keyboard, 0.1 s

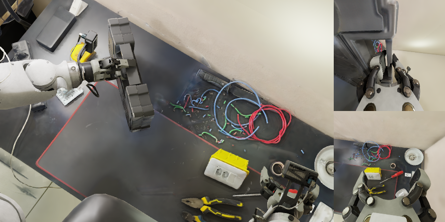R 301 951 106, 32 58 75, 92 0 -39, 121. L -101 1001 428, 94 22 27, 21 -98 8, 12. Camera 1208, 0 96 28, 100 0 0

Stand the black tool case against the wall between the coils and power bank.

L> d1 f2 w10 q3 x12
